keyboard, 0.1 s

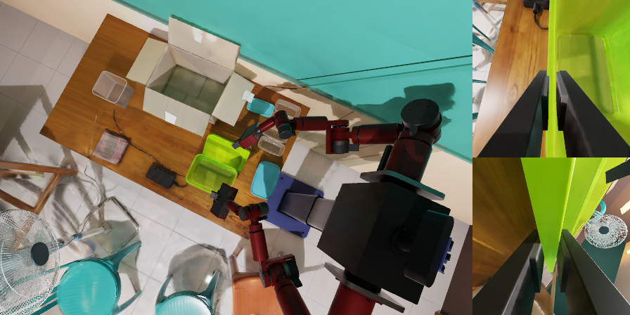R -4 1191 207, -73 58 -36, -28 -73 -62, 12. L -113 1215 -39, -51 82 26, 41 -3 91, 6. Camera 1305, 0 99 12, 100 0 0

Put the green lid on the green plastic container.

R> x12 L> x6
